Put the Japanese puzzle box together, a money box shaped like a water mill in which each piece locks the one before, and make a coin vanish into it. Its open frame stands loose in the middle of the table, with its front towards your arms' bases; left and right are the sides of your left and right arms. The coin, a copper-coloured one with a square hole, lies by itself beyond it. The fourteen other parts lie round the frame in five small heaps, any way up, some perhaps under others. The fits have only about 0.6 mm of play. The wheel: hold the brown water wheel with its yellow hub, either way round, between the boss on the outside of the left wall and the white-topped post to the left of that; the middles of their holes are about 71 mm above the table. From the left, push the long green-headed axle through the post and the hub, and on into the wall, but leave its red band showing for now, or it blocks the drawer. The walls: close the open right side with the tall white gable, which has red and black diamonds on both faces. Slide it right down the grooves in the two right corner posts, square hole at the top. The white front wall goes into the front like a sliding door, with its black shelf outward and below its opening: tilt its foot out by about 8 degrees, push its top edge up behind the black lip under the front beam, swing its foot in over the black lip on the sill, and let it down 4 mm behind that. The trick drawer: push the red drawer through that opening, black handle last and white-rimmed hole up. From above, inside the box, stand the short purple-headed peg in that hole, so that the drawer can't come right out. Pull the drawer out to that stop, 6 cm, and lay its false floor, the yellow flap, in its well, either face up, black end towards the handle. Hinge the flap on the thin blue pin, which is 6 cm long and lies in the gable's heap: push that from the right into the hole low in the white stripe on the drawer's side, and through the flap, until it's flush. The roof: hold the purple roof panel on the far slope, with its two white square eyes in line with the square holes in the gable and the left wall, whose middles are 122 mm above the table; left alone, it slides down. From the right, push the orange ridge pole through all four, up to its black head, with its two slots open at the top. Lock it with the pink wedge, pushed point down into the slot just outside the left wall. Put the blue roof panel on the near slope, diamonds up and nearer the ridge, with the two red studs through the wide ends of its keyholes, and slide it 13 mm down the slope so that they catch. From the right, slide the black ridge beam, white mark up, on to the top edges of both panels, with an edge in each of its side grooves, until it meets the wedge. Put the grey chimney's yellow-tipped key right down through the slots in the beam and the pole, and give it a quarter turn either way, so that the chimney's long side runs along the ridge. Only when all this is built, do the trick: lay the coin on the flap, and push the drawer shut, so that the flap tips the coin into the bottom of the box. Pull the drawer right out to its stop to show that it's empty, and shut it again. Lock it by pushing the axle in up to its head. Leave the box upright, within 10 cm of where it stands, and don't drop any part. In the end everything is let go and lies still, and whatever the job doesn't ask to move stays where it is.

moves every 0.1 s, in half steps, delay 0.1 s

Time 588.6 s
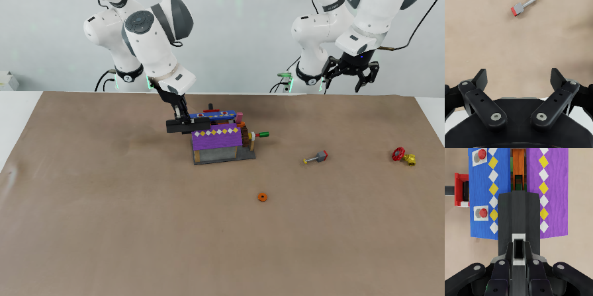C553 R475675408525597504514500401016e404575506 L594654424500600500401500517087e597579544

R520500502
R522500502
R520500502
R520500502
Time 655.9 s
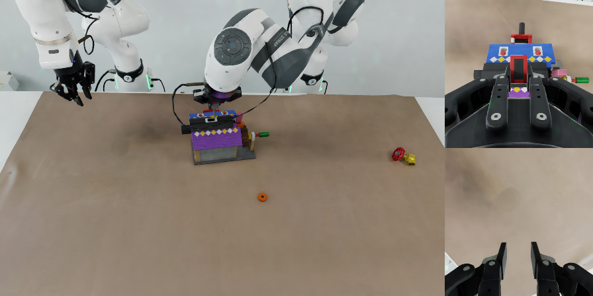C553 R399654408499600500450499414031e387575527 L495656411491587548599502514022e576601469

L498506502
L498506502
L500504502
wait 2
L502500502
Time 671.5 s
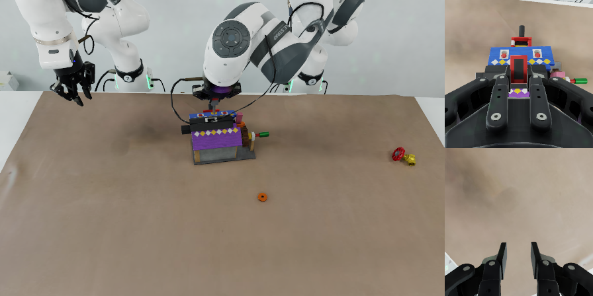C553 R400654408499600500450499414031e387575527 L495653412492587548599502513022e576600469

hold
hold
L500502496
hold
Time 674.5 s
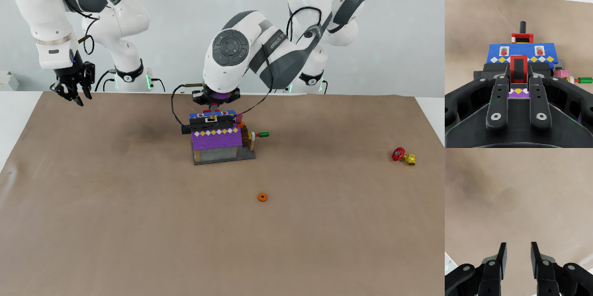C553 R400654408499600500450499414031e387575527 L494658411491588547599503514022e577599470

L502524500
L502530500
L502536500
L502538500
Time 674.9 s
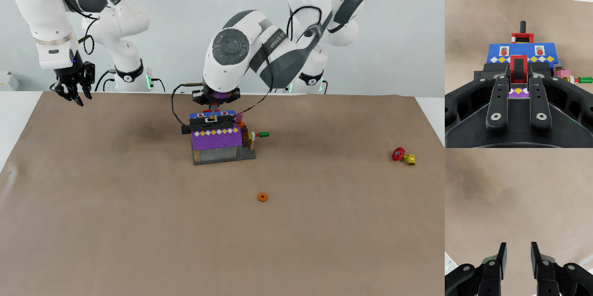C553 R400654408499600500450499414031e387575527 L494658411491588547599503514022e577599470

L504544500
L504550500
L504554500
L500500500500500500490
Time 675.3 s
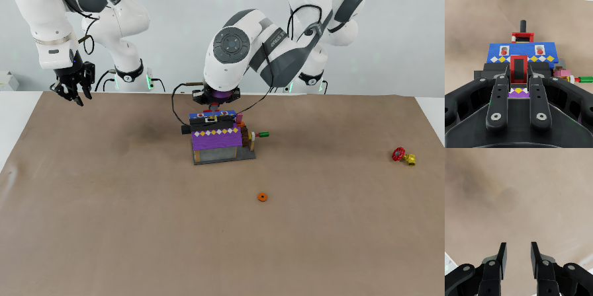C553 R400654408499600500450499414031e387575527 L494658411491588546599504514022e578598471

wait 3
L500494500
L502488500
L502488500
L502482502
L502476502
L502474502
L502470502500500498490
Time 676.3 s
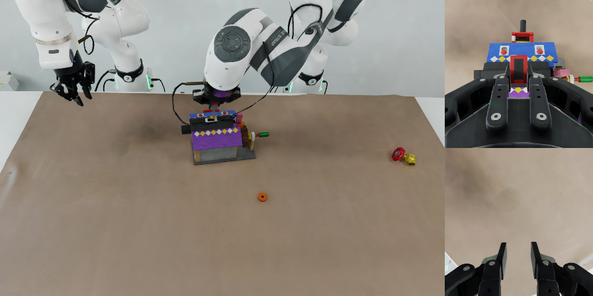C553 R400654408499600500450499414031e387575527 L495657411491589545599504513022e578598471

L502470502
L502472502
L500478502
L500484500
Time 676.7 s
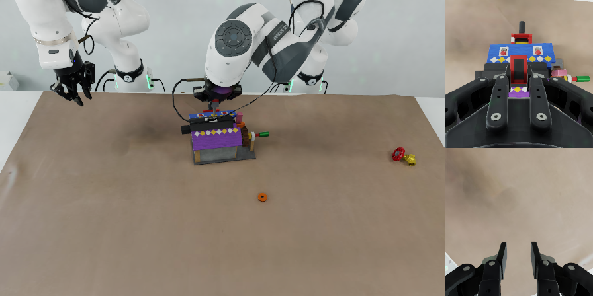C553 R400654408499600500450499414031e387575527 L495654412491589545599504513022e578598471

L498486500
L498488502
L496490500
L494494500
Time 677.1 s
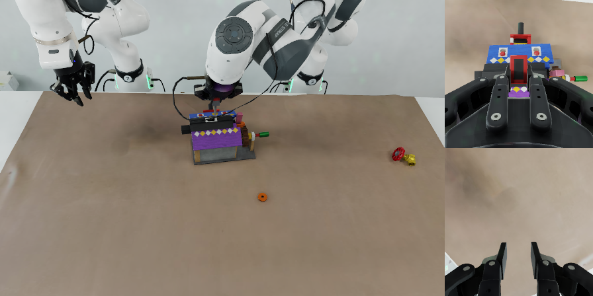C553 R400654408499600500450499414031e387575527 L496653412491589545599503513022e578598471

L494498500
L492502500
L492506500
L494506498
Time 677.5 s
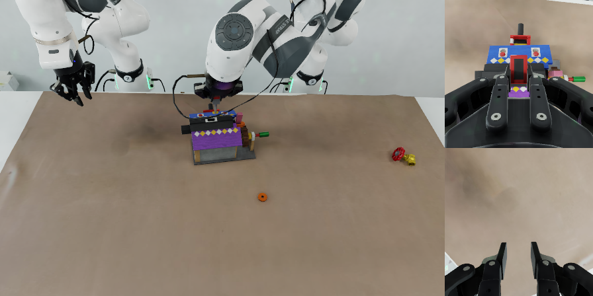C553 R400654408499600500450499414031e387575527 L496652412491589545599503514022e578598471

L496504498
hold
hold
hold
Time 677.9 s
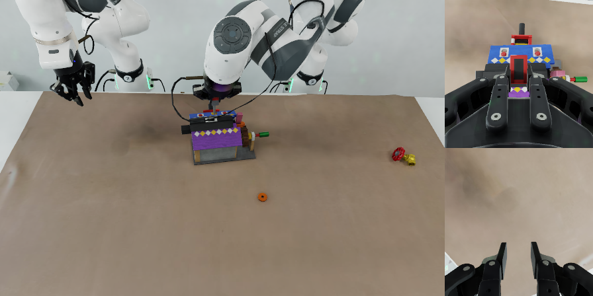C553 R400654408499600500450499414031e387575527 L495653411491589546599503514022e577599471

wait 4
L500506506
L500510508
L500510508
L500510508
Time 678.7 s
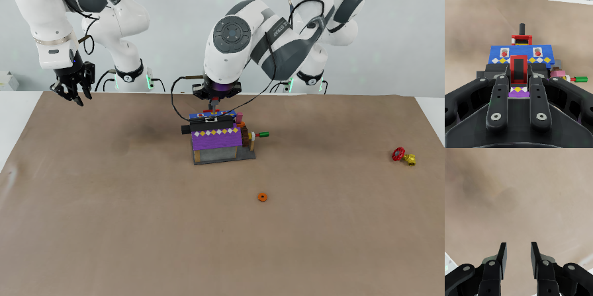C553 R400654408499600500450499414031e387575527 L495653412491589546599503513022e577599470

L502510506
L502510506
L502508504
L502504502
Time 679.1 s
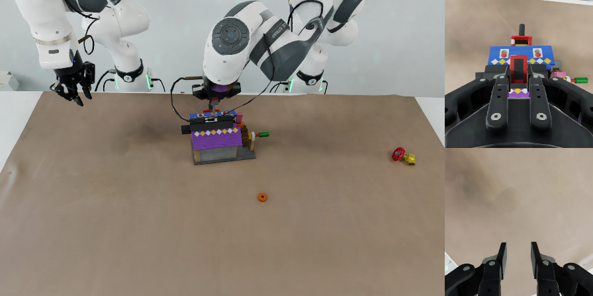C553 R400654408499600500450499414031e387575527 L494654412492588546599502513022e577599471

L504500502
L504496502
L506494502
L506494502
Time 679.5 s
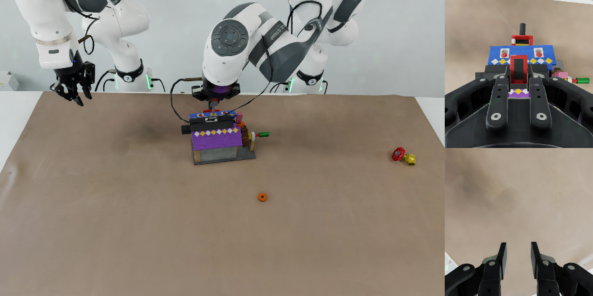C553 R400654408499600500450499414031e387575527 L494654413492589546599502513022e577598471

L506496500
hold
hold
hold
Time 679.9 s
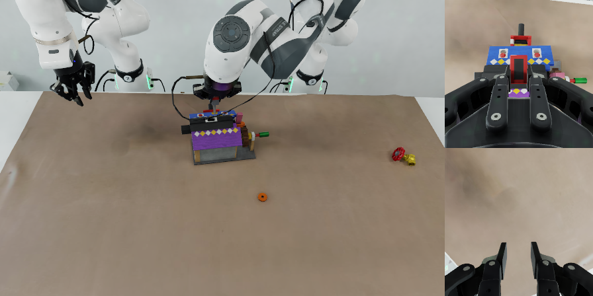C553 R400654408499600500450499414031e387575527 L495654413492589545599502514022e578597472

L496502500
L496500500
L496500500
L496500500
L496500500
L496500500
L496500500
L496500500
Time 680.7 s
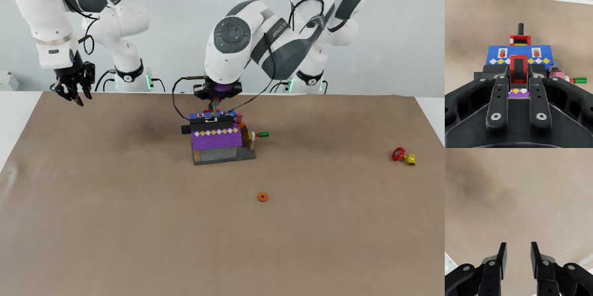C553 R400654408499600500450499414031e387575527 L495654413492589545599502514022e578597472

L496500500
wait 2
L496506498
L496510498
L496510498
L498510498
L498506500
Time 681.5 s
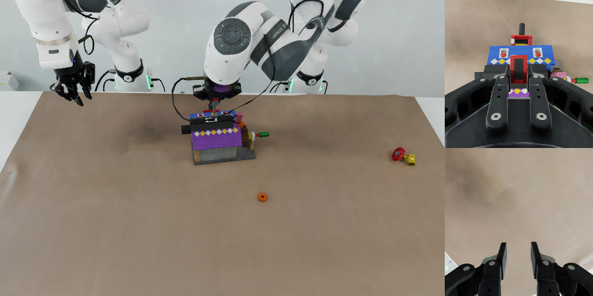C553 R400654408499600500450499414031e387575527 L495655412491589545599503514022e578597472

L500504500
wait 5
L500508500500498498490
L500512500
L500510500
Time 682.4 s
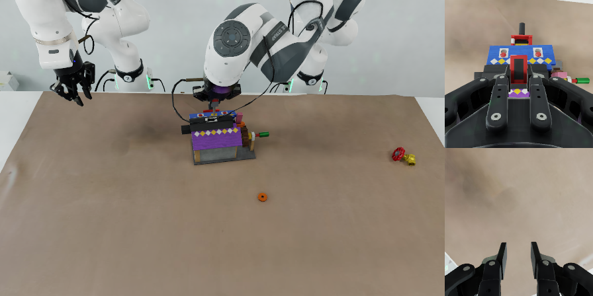C553 R400654408499600500450499414031e387575527 L495656412491589546599503514022e578598471

L500508500
hold
hold
hold
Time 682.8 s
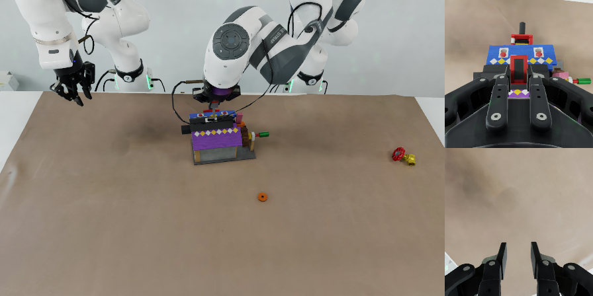C553 R400654408499600500450499414031e387575527 L495657413491588546599502514022e578598471

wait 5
L502502498
L502506498
L504512498
L504516498
L504520500
L504522500
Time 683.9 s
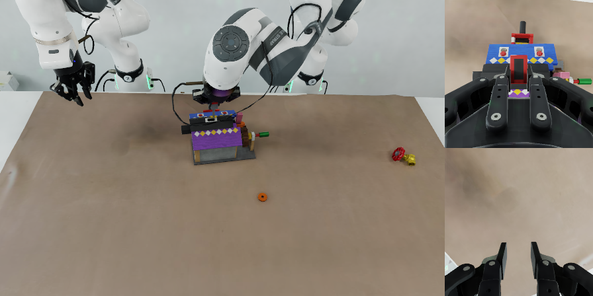C553 R400654408499600500450499414031e387575527 L494658412491588546599502515022e578598471

L504524500
L506530500
L506536500
L506538500
L506544498
L506550498
L506554498
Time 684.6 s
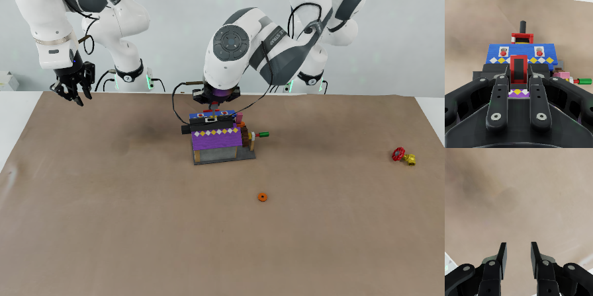C553 R400654408499600500450499414031e387575527 L494658412491589545599502515022e578597472

L500500500
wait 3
L500494498
L502488498
L502486498
L502482496
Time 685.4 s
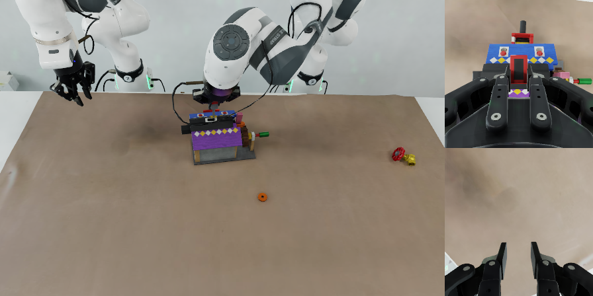C553 R400654408499600500450499414031e387575527 L495658412491589545599502515022e578597472

L502478496
L502478494
L502476494500502500490
L502476494
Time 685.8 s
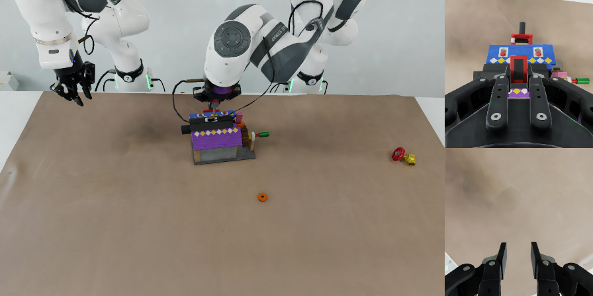C553 R400654408499600500450499414031e387575527 L495655412491589545599502515022e578597472

L500480494
L500486494
L500490496
L498494496
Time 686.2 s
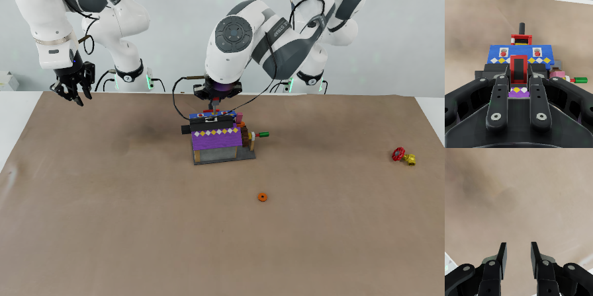C553 R400654408499600500450499414031e387575527 L495653412491589545599503515022e578597472

L498494496
L498496496
L498498496
hold
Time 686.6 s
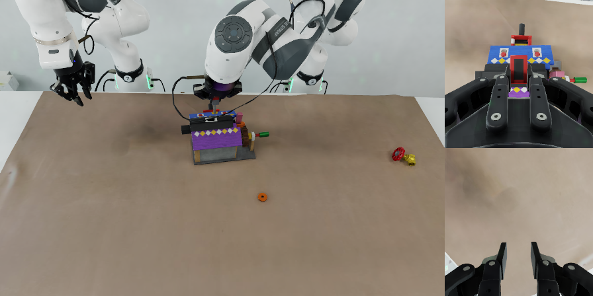C553 R400654408499600500450499414031e387575527 L495653412491588546599503514022e578598471

hold
hold
hold
hold
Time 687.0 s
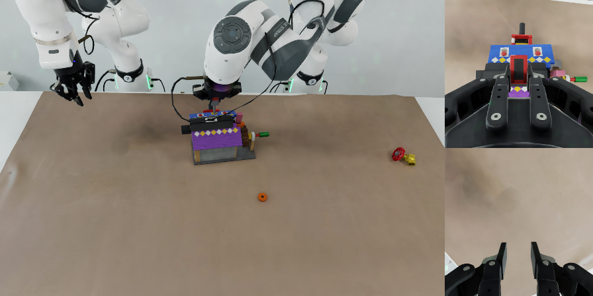C553 R400654408499600500450499414031e387575527 L495653411491589545599502514022e577599470

hold
L502504498
L502508494
L502508494
L500508496
L500506496
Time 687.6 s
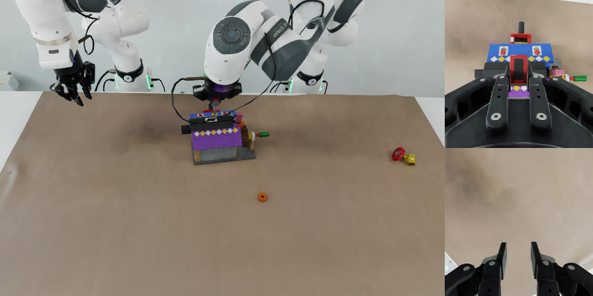C553 R400654408499600500450499414031e387575527 L495654411492589545599502514022e577599470

L500504496
L500502496
L500502496
L500502496
L500502496
L500502496
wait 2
L500504496
L500508496
L500508498
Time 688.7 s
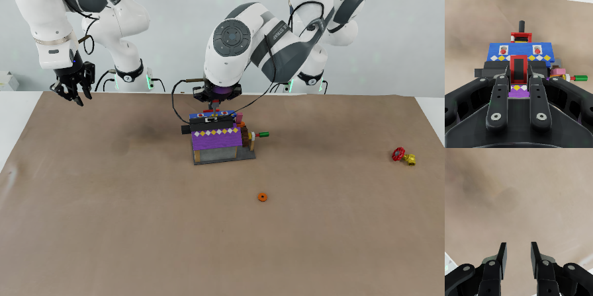C553 R400654408499600500450499414031e387575527 L495654410492589545599502514022e577599470

L500508500
L502504502
L502502502
hold
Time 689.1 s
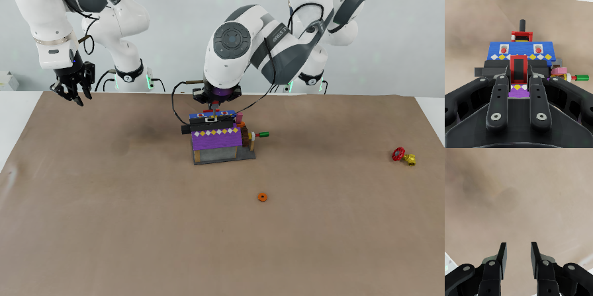C553 R400654408499600500450499414031e387575527 L495655410491589545599502514022e577599470

hold
hold
hold
hold
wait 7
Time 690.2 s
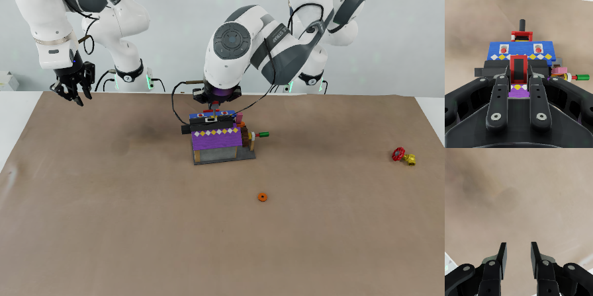C553 R400654408499600500450499414031e387575527 L495655410491589545599502514022e577599470

hold
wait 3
L502502502
L502508502498500500490
L500510502
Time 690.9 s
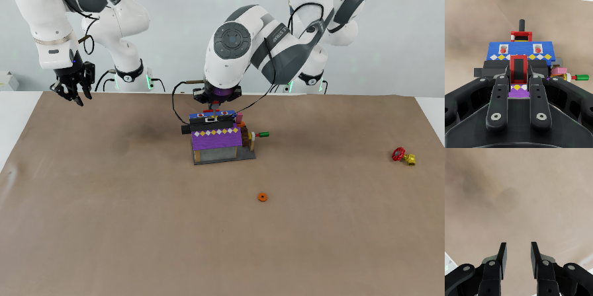C553 R400654408499600500450499414031e387575527 L495656410491589545599502514022e577599470

L500506502
hold
hold
L500500500
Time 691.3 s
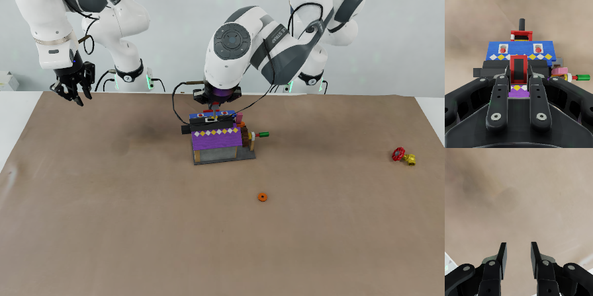C553 R400654408499600500450499414031e387575527 L495656411491589545599502514022e578598471

L500502500
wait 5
L500504500
L502508500
L502512500
L502516500
L500518500
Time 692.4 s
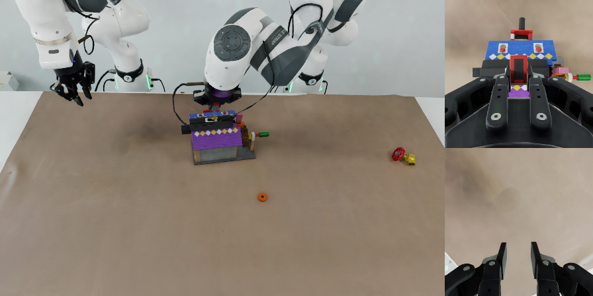C553 R400654408499600500450499414031e387575527 L495658410491589545599503514022e578598471

L500520500
L500522500
L502528500
L502534500
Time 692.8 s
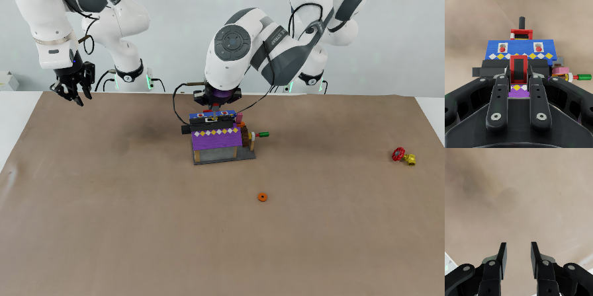C553 R400654408499600500450499414031e387575527 L495658411491589544599503514022e578597471

L502538500
L502544500
L502548500
L502552500
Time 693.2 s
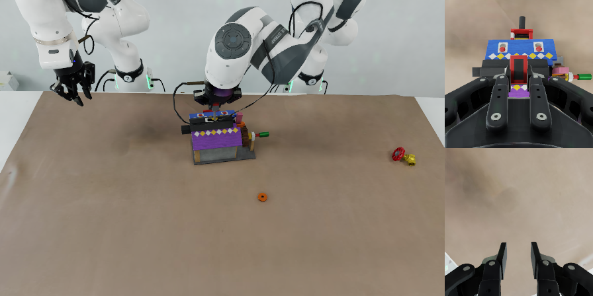C553 R400654408499600500450499414031e387575527 L495658411491590543599503514022e578597472

L500500500500500500490
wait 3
L500494500
L500488502
L500488502
L500482504502500498490
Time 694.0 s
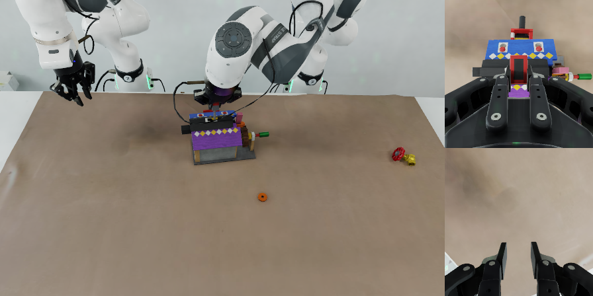C553 R400654408499600500450499414031e387575527 L495657411491590542599504514022e579596472

L498478504
L498478504
L496476502504500498490
L496474502
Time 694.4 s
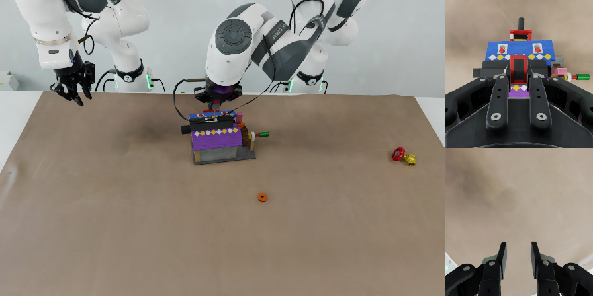C553 R400654408499600500450499414031e387575527 L496656411491590543599503513022e579596473

L494476502
L492482500
L492488500
L492490498
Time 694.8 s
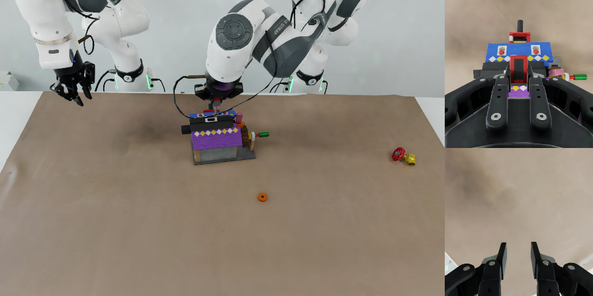C553 R400654408499600500450499414031e387575527 L496654412492590543599503513022e579596473

L492492498
L490494498
L488498496
L488502496
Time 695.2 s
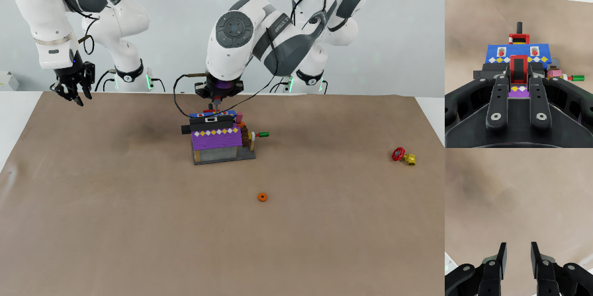C553 R400654408499600500450499414031e387575527 L496652412492590544599502514022e578597472

L492504496
L496502498
hold
hold
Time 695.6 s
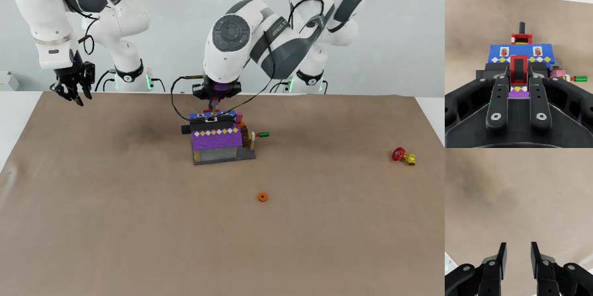C553 R400654408499600500450499414031e387575527 L495653411492589545599502514022e577598471

L504498500
hold
hold
hold
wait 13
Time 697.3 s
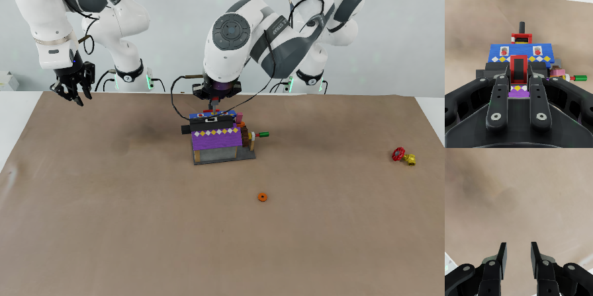C553 R400654408499600500450499414031e387575527 L495653411492589544599502514022e577598471

hold
hold
hold
hold
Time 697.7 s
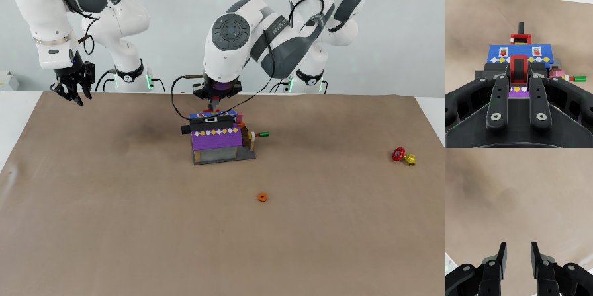C553 R400654408499600500450499414031e387575527 L495653412492589544599502514022e577598471

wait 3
L494504498
L492508496502500502490
L492508498
L492506498
L492506496
L492504496
L492504496
L492504496
L492504496
L492504496
L492504498
L494500498
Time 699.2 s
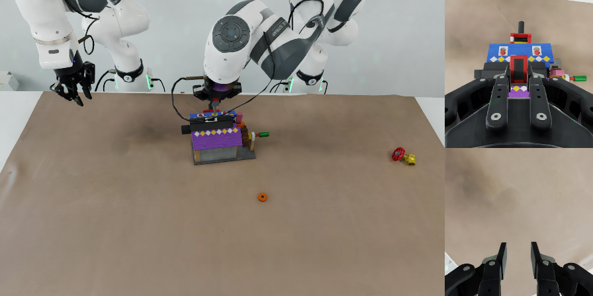C553 R400654408499600500450499414031e387575527 L495654411492589545599502514022e577598471

L494498498
L494494500
L494494500
L494494500
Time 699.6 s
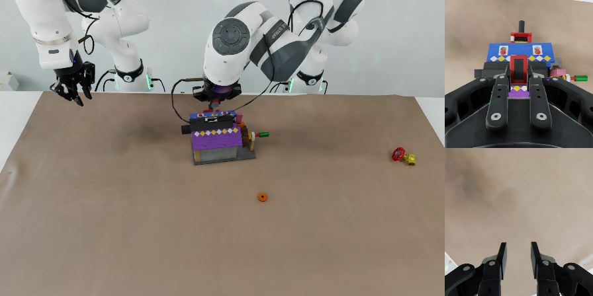C553 R400654408499600500450499414031e387575527 L495654411492589545599502514022e577598471

L496496502
L496498504
L498500504
hold
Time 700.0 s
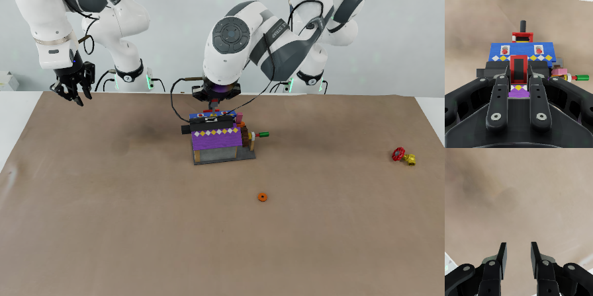C553 R400654408499600500450499414031e387575527 L494654411491589544599503514022e577599470

hold
hold
L502498502
hold
L498502500
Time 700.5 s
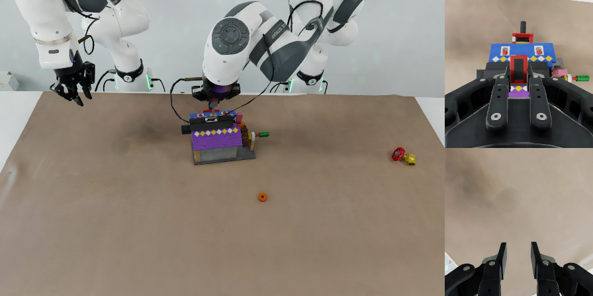C553 R400654408499600500450499414031e387575527 L494654411491589545599503514022e577599470

L496508498
L496508498
L496506498
L496504498
L496502498
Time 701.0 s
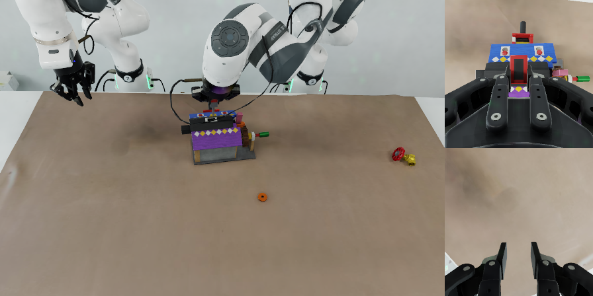C553 R400654408499600500450499414031e387575527 L494655411492589546599502514022e577599470

hold
L496504496
L492508496
L494508496
L494508496
L496506494
L498504494
